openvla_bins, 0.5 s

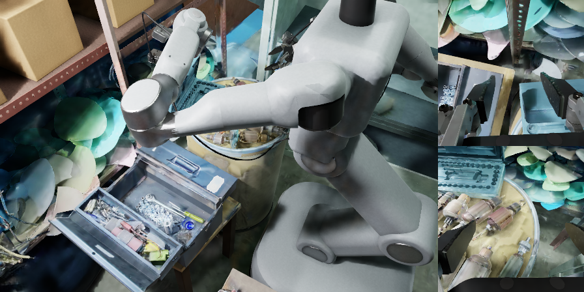R 187 -330 1342, -79 23 56, 23 -75 63, 100. L -203 -190 1179, -40 49 78, 34 -71 62, 51. Camera 1109, 0 -66 -75

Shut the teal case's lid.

128 128 128 128 128 128 255 166 109 153 128 128 128 130
